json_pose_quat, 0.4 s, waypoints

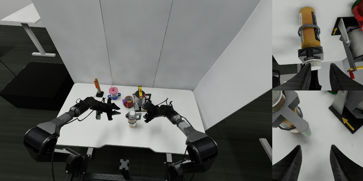R 303 -108 166, 28 44 -85, 84 -54 0, 37. L 283 85 218, 25 -66 -71, 96 23 13, 25. Camera -116 -43 938, 63 3 -77, 8 -100 3
{"right": {"position": [0.303, -0.108, 0.166], "rotation": [0.128, -0.843, -0.465, -0.237], "gripper": 0.037}, "left": {"position": [0.283, 0.085, 0.218], "rotation": [0.334, 0.593, 0.709, -0.185], "gripper": 0.025}}

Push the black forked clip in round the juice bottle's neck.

{"right": {"position": [0.281, -0.223, 0.205], "rotation": [0.105, -0.899, -0.328, -0.272], "gripper": 0.038}, "left": {"position": [0.279, 0.183, 0.230], "rotation": [0.366, 0.778, 0.510, 0.024], "gripper": 0.026}}
